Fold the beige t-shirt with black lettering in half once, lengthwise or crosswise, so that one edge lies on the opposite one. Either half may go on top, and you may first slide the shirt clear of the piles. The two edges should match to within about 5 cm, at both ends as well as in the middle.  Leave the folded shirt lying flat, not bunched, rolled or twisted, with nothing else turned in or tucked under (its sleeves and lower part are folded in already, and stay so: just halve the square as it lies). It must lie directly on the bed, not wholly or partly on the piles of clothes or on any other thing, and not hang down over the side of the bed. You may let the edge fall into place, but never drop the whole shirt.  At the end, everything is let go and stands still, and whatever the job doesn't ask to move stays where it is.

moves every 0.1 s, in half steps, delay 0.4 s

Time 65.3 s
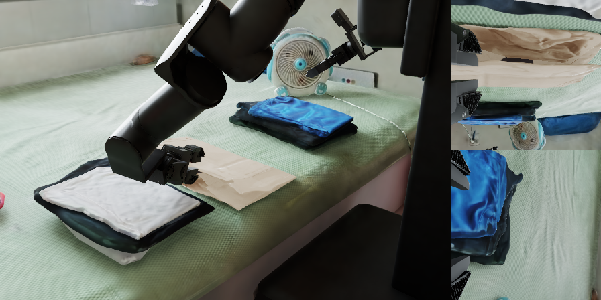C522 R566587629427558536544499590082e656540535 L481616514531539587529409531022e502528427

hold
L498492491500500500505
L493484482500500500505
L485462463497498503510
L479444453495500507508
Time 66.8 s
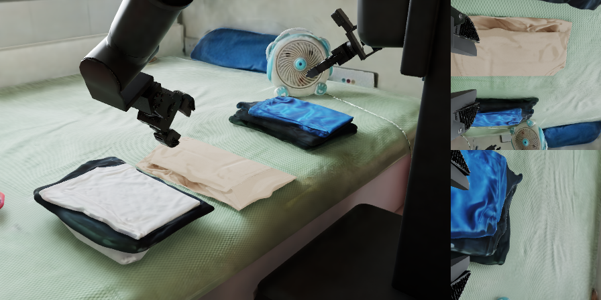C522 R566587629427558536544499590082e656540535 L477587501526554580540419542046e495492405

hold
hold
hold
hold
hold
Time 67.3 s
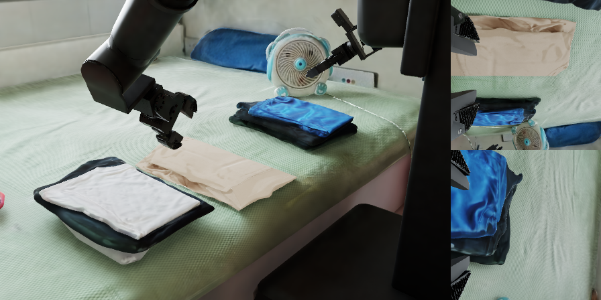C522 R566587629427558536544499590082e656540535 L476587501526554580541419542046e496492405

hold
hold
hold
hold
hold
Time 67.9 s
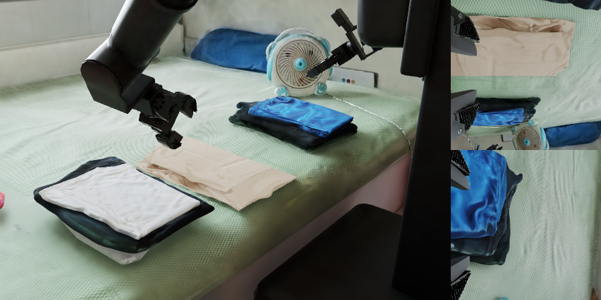C522 R566587629427558536544499590082e656540535 L476587501526554580541419542046e496492405

done
